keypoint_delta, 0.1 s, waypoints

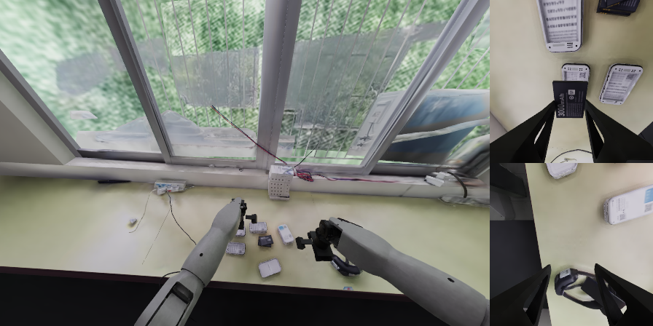R 321 775 292, 0 100 0, 0 0 100, 71. L -48 826 453, -6 99 11, -5 11 -99, 48. Base. Camera 905, 0 64 77, 100 0 0

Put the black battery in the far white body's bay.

R499501499500500497501498506 L482502511502498507496501487 B500500499
